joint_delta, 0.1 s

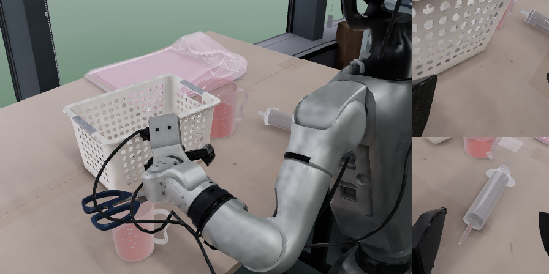R joints 31 -44 -51 -27 40 28 63, 189 -261 142, 73 53 -44, 59 -81 0, 76. L joints 0 46 21 -18 -41 39 -55, 259 167 114, 56 -75 -34, -71 -65 26, 84. Camera -294 655 602, 61 -60 -52, -70 -72 0

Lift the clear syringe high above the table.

R470482531424527617371490
